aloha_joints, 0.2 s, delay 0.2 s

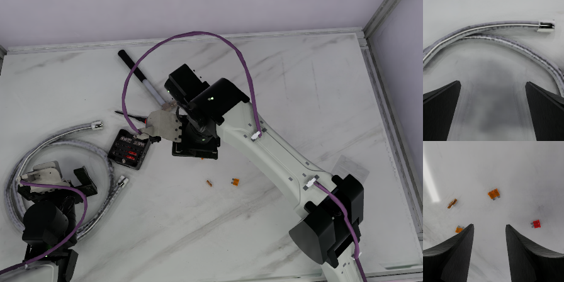R joints 36 132 126 -73 -12 -47, 372 -19 95, 3 28 -96, 100 -8 0, 42. L joints -6 91 11 64 -19 -1, 346 329 46, 94 23 -26, 22 -97 -8, 84. Camera 142 -10 763, 34 -4 -94, -8 -100 1
[-0.097, 1.582, 0.194, 1.112, -0.327, -0.014, 1.00, 0.631, 2.304, 2.201, -1.273, -0.207, -0.828, 0.50]

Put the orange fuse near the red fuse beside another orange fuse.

[-0.097, 1.582, 0.194, 1.112, -0.327, -0.014, 1.00, 0.591, 2.249, 2.111, -1.183, -0.381, -1.271, 0.50]
